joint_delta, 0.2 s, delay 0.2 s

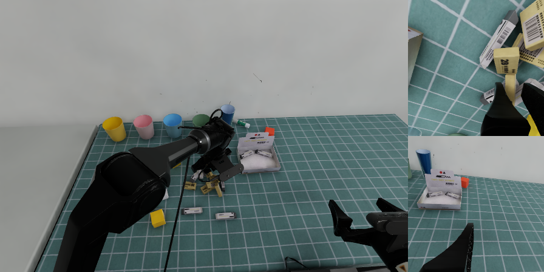R joints -5 1 0 -1 23 -7, 177 -318 177, 93 -10 -35, -5 -99 15, 100. L joints -42 131 -105 10 67 103, 365 17 38, 8 12 -99, -51 86 6, 29. Camera 25 49 603, 66 -3 -75, -3 -100 1

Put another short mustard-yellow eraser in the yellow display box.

L503502500498500500496
